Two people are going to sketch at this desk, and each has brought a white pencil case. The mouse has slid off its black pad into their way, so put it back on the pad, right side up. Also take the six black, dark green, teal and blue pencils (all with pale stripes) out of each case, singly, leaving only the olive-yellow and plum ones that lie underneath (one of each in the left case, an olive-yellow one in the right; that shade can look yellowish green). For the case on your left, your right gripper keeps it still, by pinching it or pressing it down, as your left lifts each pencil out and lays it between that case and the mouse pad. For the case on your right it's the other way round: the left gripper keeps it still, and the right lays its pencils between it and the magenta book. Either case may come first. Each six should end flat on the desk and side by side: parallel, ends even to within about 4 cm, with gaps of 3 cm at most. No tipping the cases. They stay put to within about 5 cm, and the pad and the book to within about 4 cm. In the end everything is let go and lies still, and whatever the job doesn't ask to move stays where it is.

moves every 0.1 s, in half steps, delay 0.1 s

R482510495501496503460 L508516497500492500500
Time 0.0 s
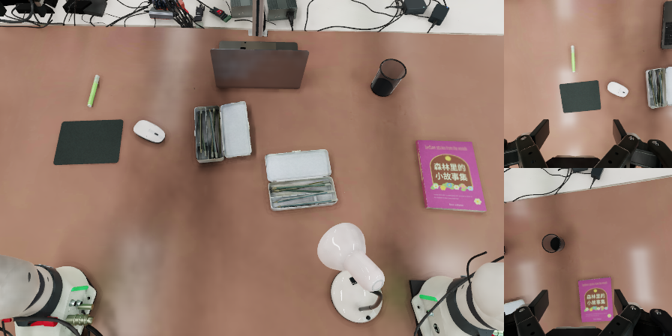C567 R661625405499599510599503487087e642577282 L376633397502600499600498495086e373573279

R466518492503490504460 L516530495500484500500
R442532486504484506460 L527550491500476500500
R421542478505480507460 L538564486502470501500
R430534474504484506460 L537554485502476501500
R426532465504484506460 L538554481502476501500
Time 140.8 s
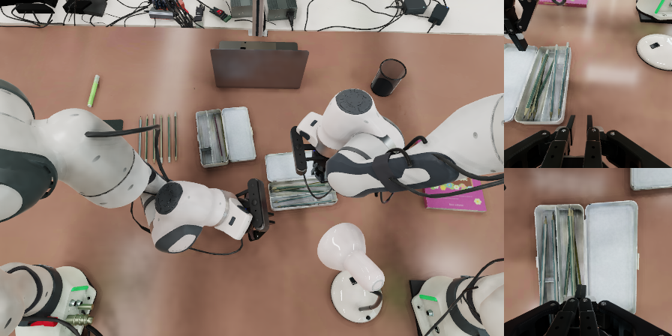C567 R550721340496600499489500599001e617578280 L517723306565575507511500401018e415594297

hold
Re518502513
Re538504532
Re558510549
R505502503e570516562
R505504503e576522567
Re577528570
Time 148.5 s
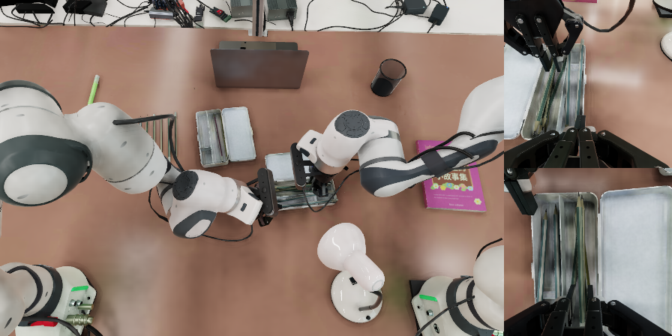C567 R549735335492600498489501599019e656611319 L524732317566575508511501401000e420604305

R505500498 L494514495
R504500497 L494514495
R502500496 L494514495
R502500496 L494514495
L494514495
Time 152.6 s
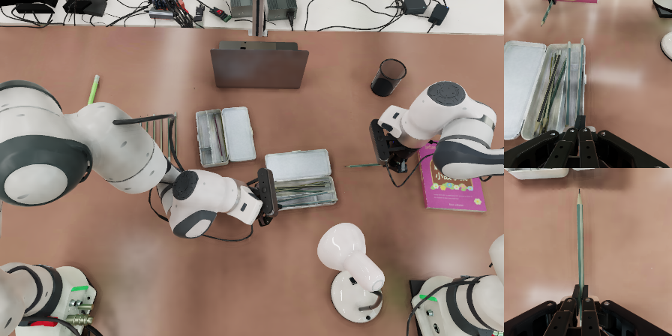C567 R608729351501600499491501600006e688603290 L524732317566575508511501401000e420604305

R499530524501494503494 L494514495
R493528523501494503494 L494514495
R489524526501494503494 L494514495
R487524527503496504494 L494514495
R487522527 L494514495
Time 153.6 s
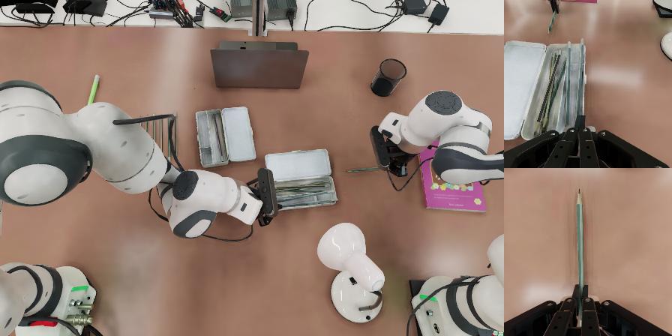C567 R611737352502600500489500599006e688604293 L524732317566575508511501401000e420604305

R481512524 L494514495
R479510523 L494514495
R480510521 L494514495
R480510521 L494514495
R480510521 L494514495
R481510520 L494514495
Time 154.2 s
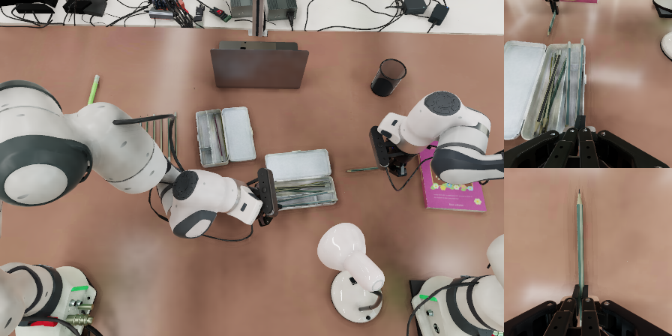C567 R611738353502600501489500599006e687605294 L524732317566575508511501401000e420604305

R485508512 L494514495
R491506504 L494514495
R498502499 L494514495
R505498498 L494514495
R508496497 L494514495
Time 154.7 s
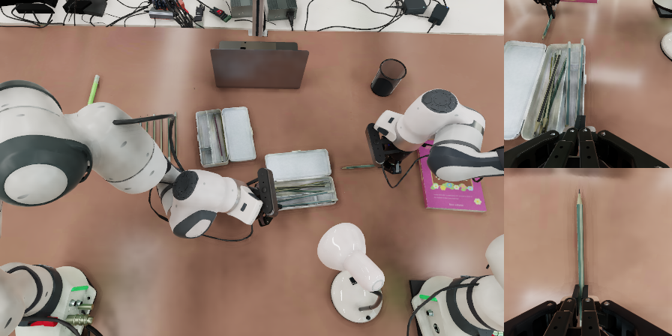C567 R608740355499600500489500599006e689609296 L524732317566575508511501401000e420604305

R508496497 L494514495
R507494499 L494514495
R505494498 L494514495
R505494498 L494514495
R505494498 L494514495
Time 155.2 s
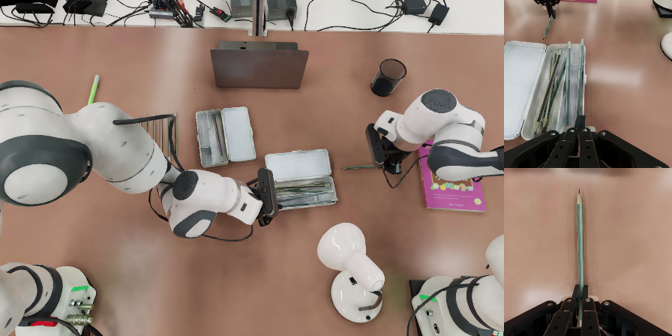C567 R608740355499600500489500599006e689609297 L524732317566575508511501401000e420604305

R505496498 L494514495
R505498498 L494514495
R506498496 L494514495
R506498496 L494514495
R504498497 L494514495
R502498496 L494514495
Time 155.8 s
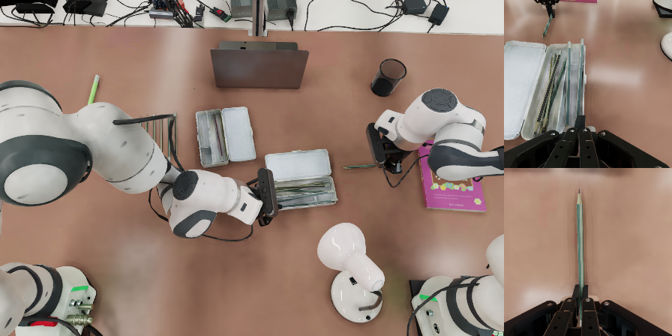C567 R608739355499600500489500599006e689609296 L524732317566575508511501401000e420604305

R502500496 L494514495
R501500494 L494514495
R500500496 L494514495
L494514495
L494514495
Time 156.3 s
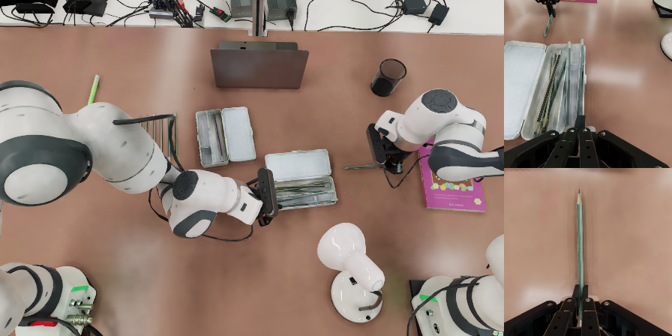C567 R609739355501600501489500599006e689608296 L524732317566575508511501401000e420604305

L494514495
L494514495
L494514495
R496482500499500502514 L494514495
R496466498499500502512 L494514495
R487434494499500502512 L494514495
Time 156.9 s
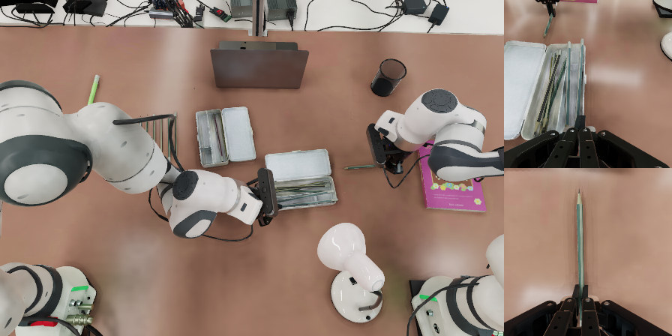C567 R609738355500600501489499599011e688608295 L524732317566575508511501401000e420604305

R487412487 L494514495
R465406471 L494514495
R446412460497492496500 L494514495
R432442452497492496500 L494514495
R425466453497492496500 L494514495
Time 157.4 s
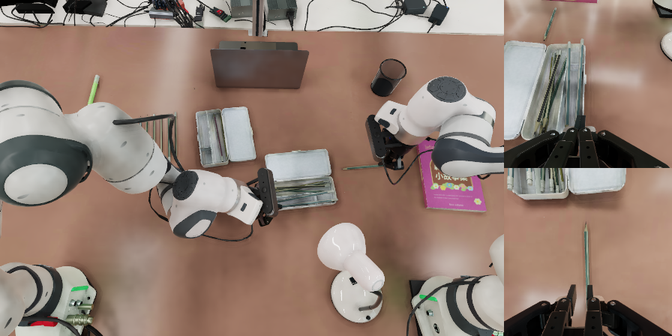C567 R600723351498600501489499599018e688602290 L524732317566575508511501401000e420604305

R429484462 L494514495
R426494465 L494514495
R421494469 L494514495
R421494474499498497500 L494514495
R420494473 L494514495
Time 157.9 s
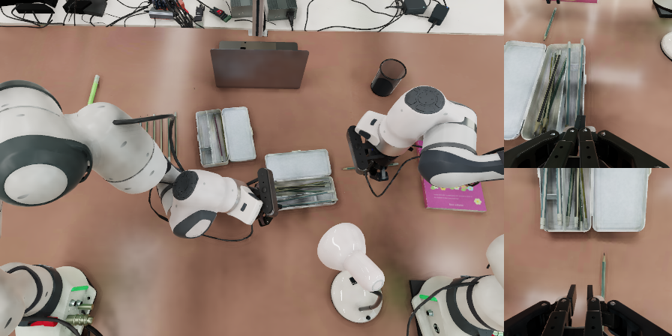C567 R586721341499600500486500599018e681599294 L524732317566575508511501401000e420604305

R417494474 L494514495
R420494480 L494514495
R417496483500500500500 L494514495
R411498485 L494514495
R414498488 L494514495
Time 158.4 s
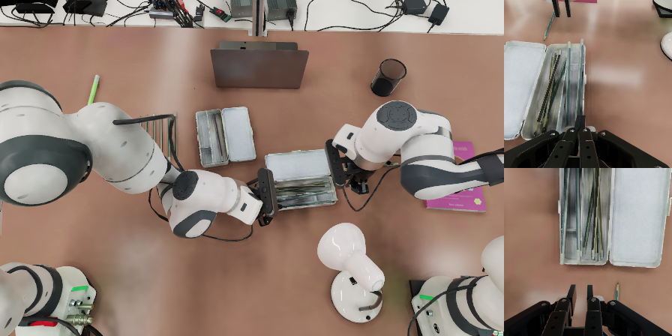C567 R572721332500600500484500599018e672598301 L524732317566575508511501401000e420604305

R415506491 L494514495
R420512494 L494514495
R442510504 L494514495
R456516512 L494514495
R469520518 L494514495
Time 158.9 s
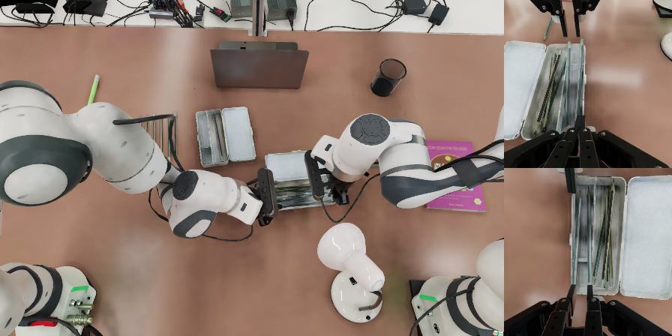C567 R561723326501600500484500599018e662599307 L524732317566575508511501401000e420604305

R478528522 L494514495
R482534522 L494514495
R483526525 L494514495
R484524523 L494514495
R484520523 L494514495
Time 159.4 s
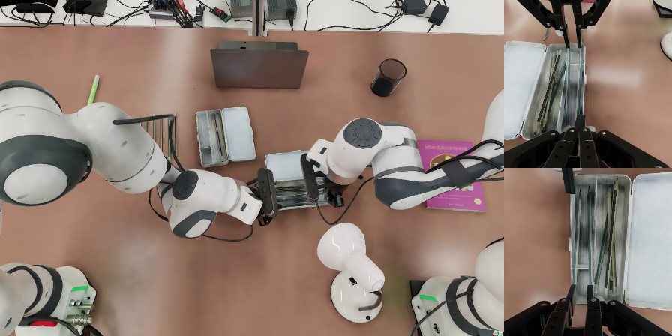C567 R559728326501600499485501599018e658600310 L524732317566575508511501401000e420604305

R484518523 L494514495
R484520523 L494514495
R483522521 L494514495
R483518521 L494514495
R482518518 L494514495
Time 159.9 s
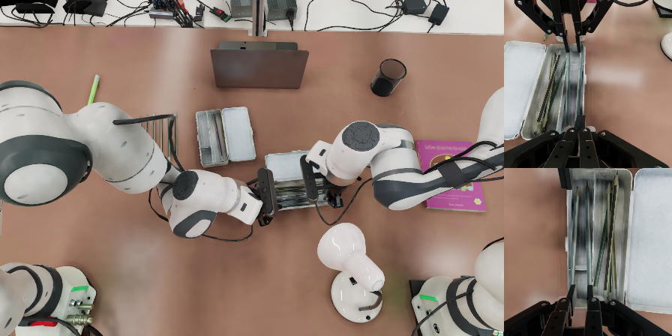C567 R559731326501600499485501599018e657600311 L524732317566575508511501401000e420604305

R482516518 L494514495
R482514518 L494514495
R482514518 L494514495
R480512517 L494514495
R480510517 L494514495
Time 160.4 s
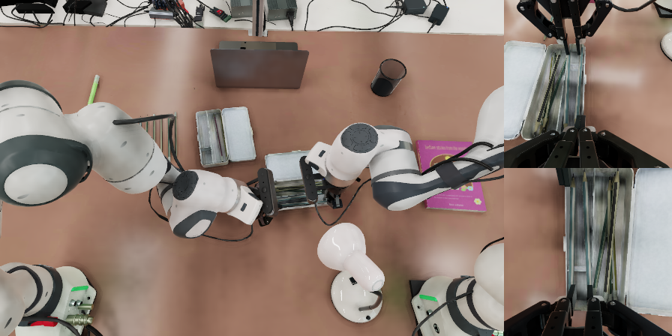C567 R559732326501600500485500599018e656601312 L524732317566575508511501401000e420604305

R481508515 L494514495
R481508515 L494514495
R481508515 L494514495
R483508512 L494514495
R487508507 L494514495
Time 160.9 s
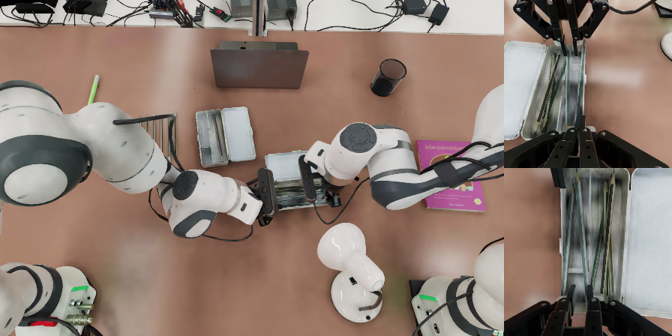C567 R558732328501600501485499599018e655601312 L524732317566575508511501401000e420604305

R491506500 L494514495
R493504496 L494514495
R498502495 L494514495
R500500496 L494514495
R504498497 L494514495
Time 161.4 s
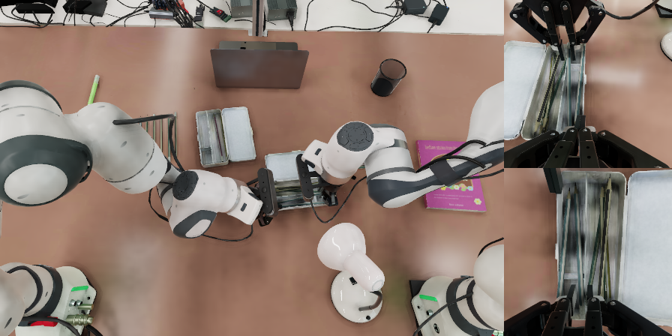C567 R556733329500600500485499599018e655603314 L524732317566575508511501401000e420604305

R506498501 L494514495
R507496504 L494514495
R507496504 L494514495
R508496502 L494514495
R506496501 L494514495
R503496499 L494514495
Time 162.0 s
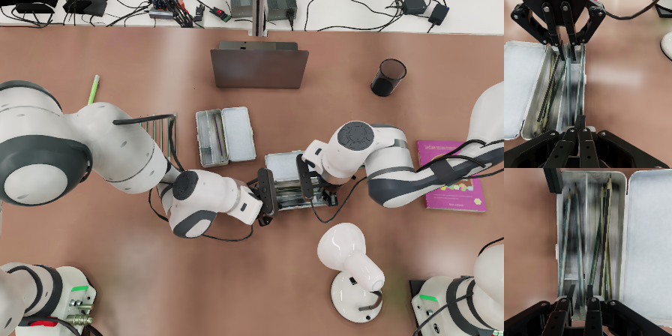C567 R556734329499600500485500599018e655604314 L524732317566575508511501401000e420604305

R501496498 L494514495
L494514495
L494514495
L494514495
R503500499 L494514495
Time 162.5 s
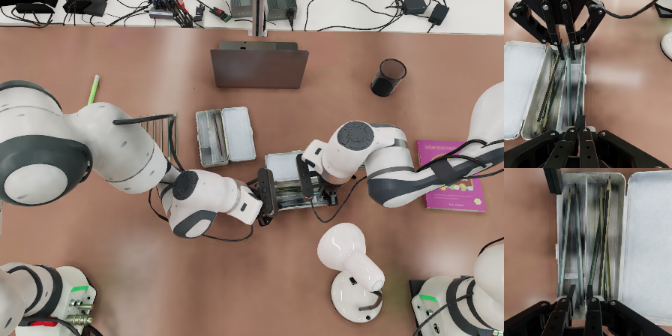C567 R556733329500600500485500599018e655603314 L524732317566575508511501401000e420604305

R503500499 L494514495
R503500499 L494514495
R503502499500498500482 L494514495
R503502499500498500482 L494514495
R503502499500498500483 L494514495
R503500499500498500495 L494514495
R503488499500498500495 L494514495
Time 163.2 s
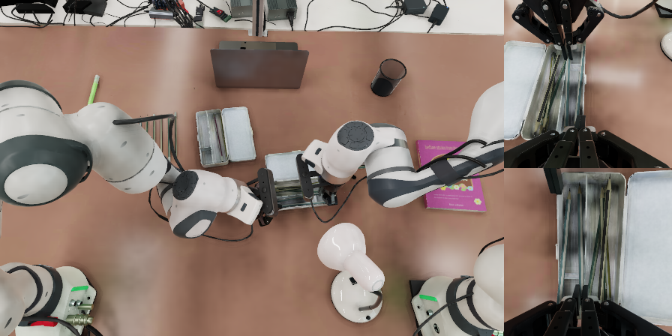C567 R556733329500600500485500599005e656603314 L524732317566575508511501401000e420604305

R503476499500498500495 L494514495
R504454500 L494514495
R507436499 L494514495
R535424506 L494514495
R563420518497500501495 L494514495
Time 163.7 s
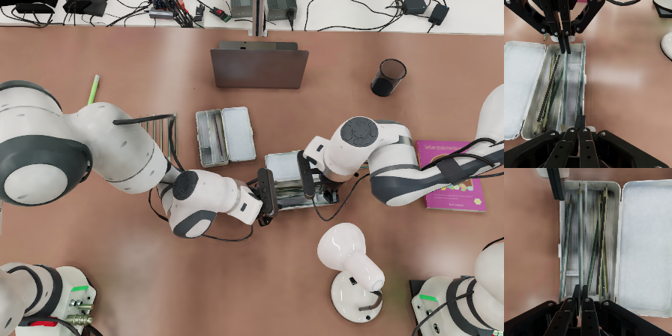C567 R556727329499600501484499599005e659602311 L524732317566574508511501401000e420604305

R586444525498500504495 L494514495
R599470530497502505495 L494514495
R599494525496502507495 L494514495
R592502522496502509495 L494514495
R580502524496500513495 L494514495
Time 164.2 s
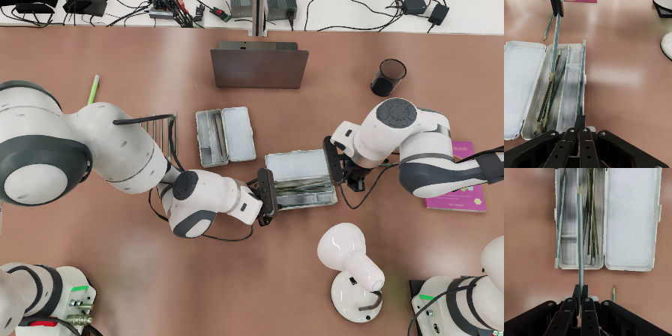C567 R573720335498600501486499599005e674599300 L524732317566574508511501401000e420604305

R572498527497500514495 L494514495
R568496530498500517495 L494514495
R565496531500500518495 L494514495
R563496531499500520495 L494514495
R563498531499500520495 L494514495
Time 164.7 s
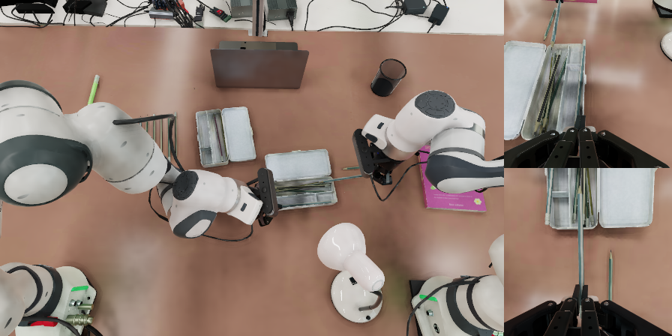C567 R592721340496600499488500599005e686599289 L524732317566574508511501401000e420604305

R563500534498500521495 L494514495
R562502533498500521495 L494514495
R557520533499500520495 L494514495
R551536532500500518495 L494514495
R540544531500498518495 L494514495
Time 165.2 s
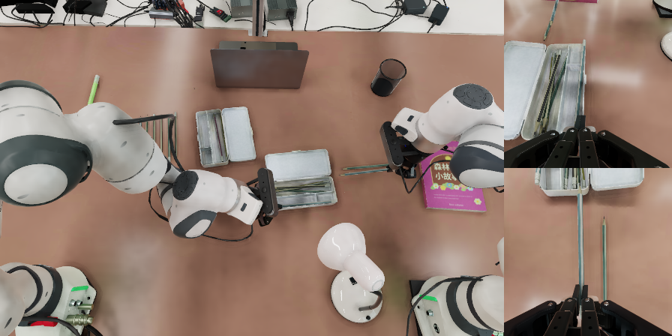C567 R609723345491600498489501599005e695603279 L524732317566574508511501401000e420604305

R521534529501498516495 L494514495
R508532529502498514495 L494514495
R499532529502498510495 L494514495
R495532527502498510495 L494514495
R489528526503498508495 L494514495
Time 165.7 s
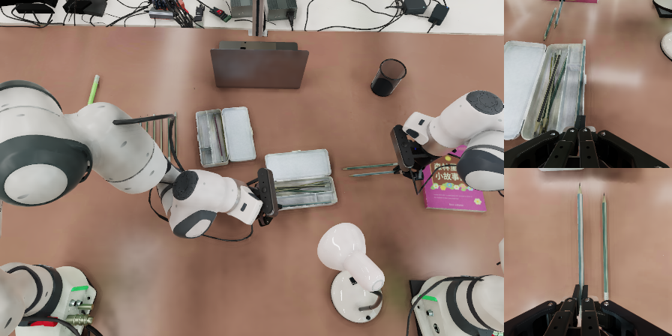C567 R616731346487599497490501599005e700608277 L524732317566574508511501401000e420604305

R485526526503498508495 L494514495
R481522524503498508495 L494514495
R481522524501498507495 L494514495
R482518522501500507495 L494514495
R481518524501500507495 L494514495
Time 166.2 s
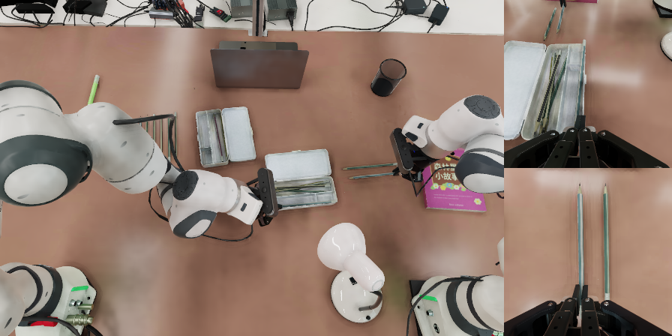C567 R617735346487599498489501599005e700609279 L524732317566574508511501401000e420604305

R479520523503500508495 L494514495
R480518521503500508495 L494514495
R478518521501500507495 L494514495
R478512521501502507495 L494514495
R478508521501502507495 L494514495
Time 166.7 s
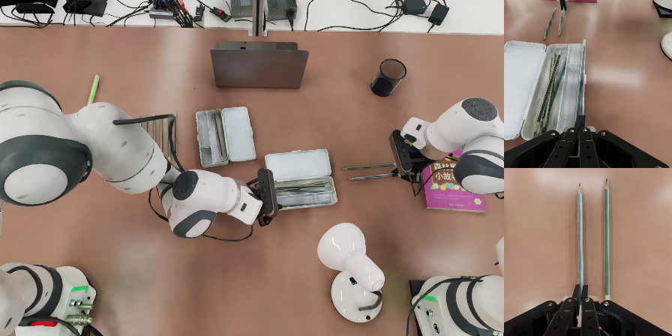C567 R617738347487599498488501599005e700610280 L524732317566574508511501401000e420604305

R478506521501502507495 L494514495
R479506519501502507495 L494514495
R479506519501502507495 L494514495
R482506518501502507495 L494514495
R485504512 L494514495
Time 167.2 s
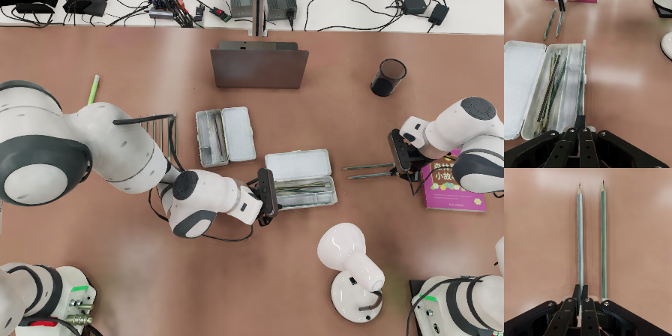C567 R616738348485599498488500599005e700612282 L524732317566574508511501401000e420604305

R492502507 L494514495
L494514495
L494514495
R504498497 L494514495
R506498496 L494514495
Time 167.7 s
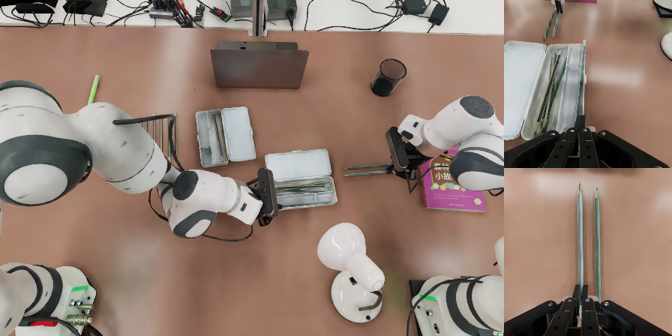C567 R614739350482598498489500599005e701615283 L524732317566574508511501401000e420604305

R506498496 L494514495
R506498496 L494514495
R506498496 L494514495
R506498496 L494514495
R506498496 L494514495
R506498496 L494514495
R504498496 L494514495
R504498496 L494514495
R503498495 L494514495
R503498495 L494514495
R502498496 L494514495
R502498496 L494514495
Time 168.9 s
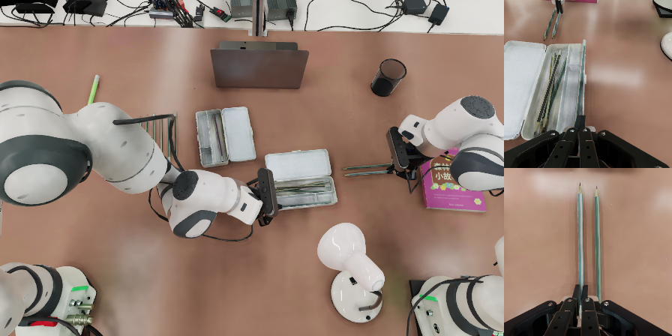C567 R614739349482598498489500599005e701615283 L524732317566574508511501401000e420604305

L494514495
L494514495
L494514495
L494514495
L494514495
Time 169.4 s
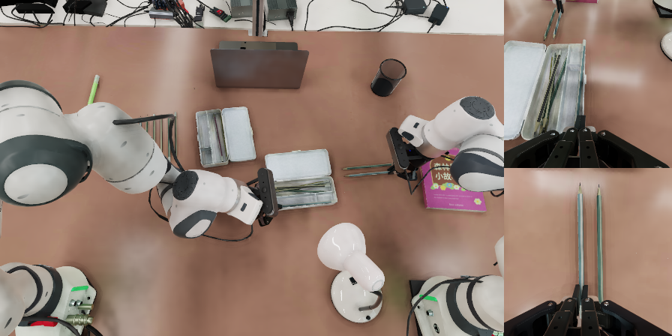C567 R615739349484599498488500599005e701613282 L524732317566574508511501401000e420604305

L494514495
R497482501500500500514 L494514495
R497464501500500500513 L494514495
R487432494500500500513 L494514495
R479408483 L494514495
R454408466496500494500 L494514495
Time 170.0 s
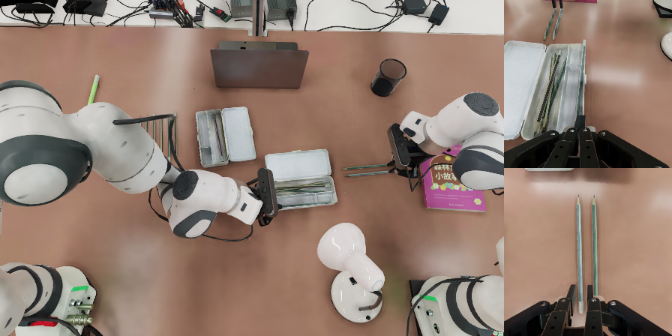C567 R613733350482598500489498599018e701612281 L524732317566574508511501401000e420604305

R432416452496500491500 L494514495
R420448446496502489500 L494514495
R414472448497502487500 L494514495
R421490456497502487500 L494514495
R420496464496504489500 L494514495
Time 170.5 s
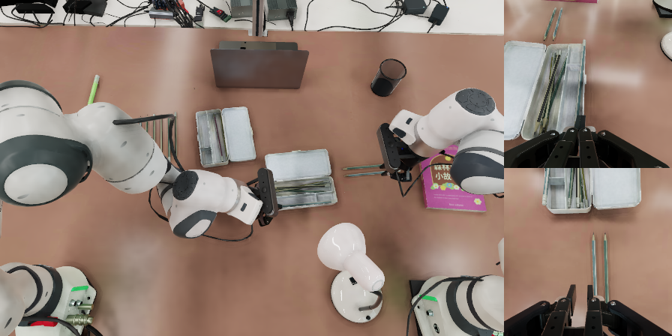C567 R600720341486599500490498599018e696604279 L524732317566574508511501401000e420604305

R416496471496504489500 L494514495
R416494476498504490500 L494514495
R413494477498504490500 L494514495
R410492479500504491500 L494514495
R411490485500504491500 L494514495
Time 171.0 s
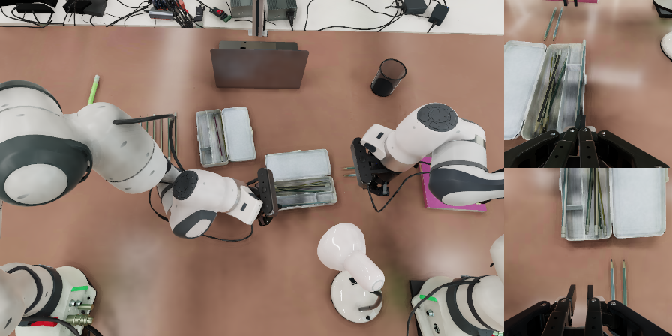C567 R585721331493600499492500600018e685599289 L524732317566574508511501401000e420604305

R408490487502504492500 L494514495
R406490491502504492500 L494514495
R410492493501504494500 L494514495
R432494502500504496500 L494514495
R441498506 L494514495
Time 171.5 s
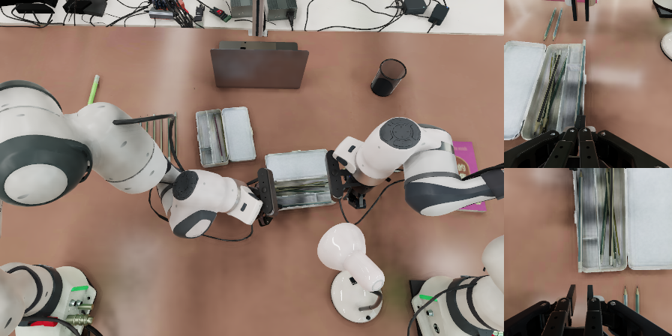C567 R570721323498600500493500600018e672596298 L524732317566574508511501401000e420604305

R448502510499504497500 L494514495
R449504508 L494514495
R452502507 L494514495
R455502509 L494514495
R461504512 L494514495
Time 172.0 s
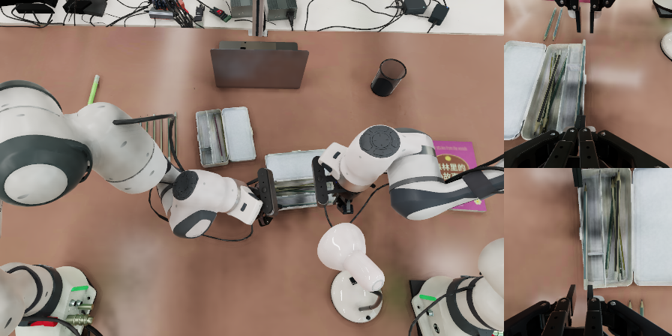C567 R563722320500600501493499600018e663595303 L524732317566574508511501401000e420604305

R465506512 L494514495
R469506513 L494514495
R472510515 L494514495
R473512518 L494514495
R477508520 L494514495
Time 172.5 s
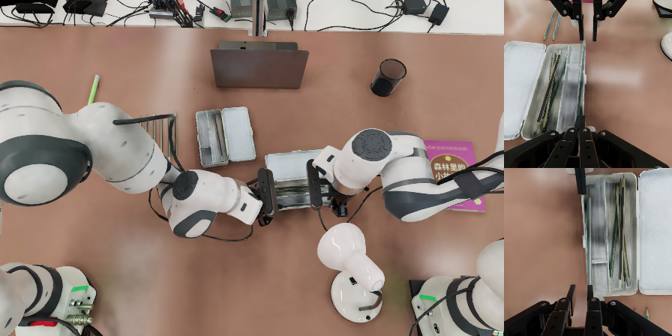C567 R561724319500600500494500600018e660595305 L524732317566574508511501401000e420604305

R478504521 L494514495
R480500521 L494514495
R482498522 L494514495
R482498522 L494514495
R482498522 L494514495
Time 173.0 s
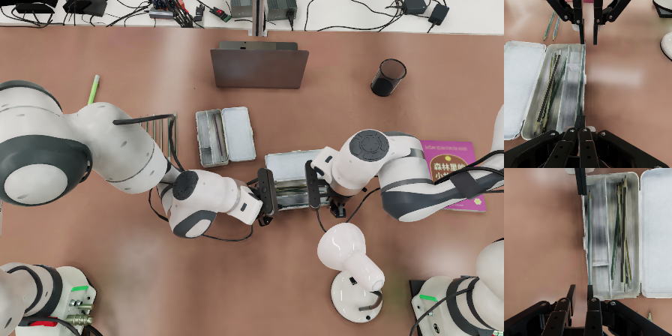C567 R560725318500600499494501600018e658595306 L524732317566574508511501401000e420604305

R484498519 L494514495
R489498513 L494514495
R496500504 L494514495
L494514495
R504502497 L494514495
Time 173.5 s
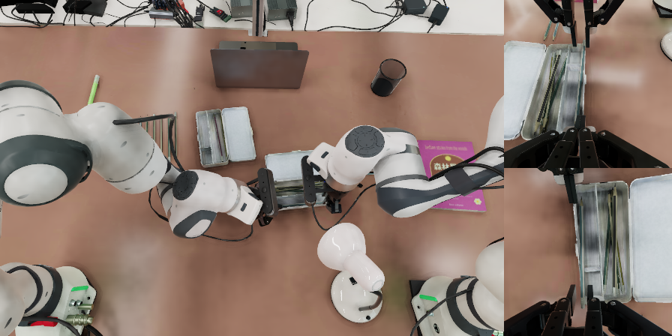C567 R557725321500600500495499600018e657596307 L524732317566574508511501401000e420604305

R504500497 L494514495
R504500497 L494514495
R504500497 L494514495
R504500497 L494514495
R504500497 L494514495
R504500497 L494514495
R504500497 L494514495
R504500497 L494514495
R504500497 L494514495
R504500497 L494514495
R504500497 L494514495
R504500497 L494514495
R504500497 L494514495
R504500497 L494514495
L494514495
L494514495
L494514495
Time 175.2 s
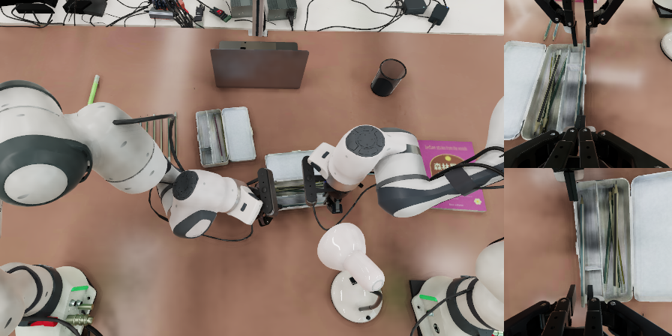C567 R558725321500600500494500600018e657596307 L524732317566574508511501401000e420604305

L494514495
L494514495
R498510499 L494514495
R498520499 L494514495
R498520499 L494514495
R495526502 L494514495
R490528502 L494514495
R489526504 L494514495
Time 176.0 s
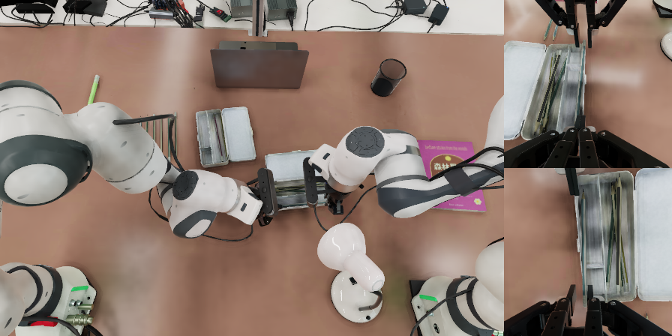C567 R559727320501600499495501600018e657596307 L524732317566574508511501401000e420604305

R488526505 L494514495
R487526507 L494514495
R487522509 L494514495
R485520508 L494514495
R484520510 L494514495
